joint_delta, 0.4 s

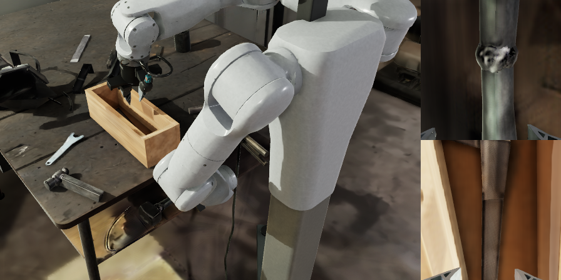R joints 13 -107 -20 -60 6 -8 75, 432 177 468, 26 -4 -96, 11 99 -1, 27. L joints 66 -74 -4 -57 3 41 20, 407 73 68, 73 2 -68, -68 -2 -73, 47. Camera -446 660 1107, 60 -51 -62, -65 -76 0

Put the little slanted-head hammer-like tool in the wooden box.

R504506498491497500492501 L500500500500500500500501
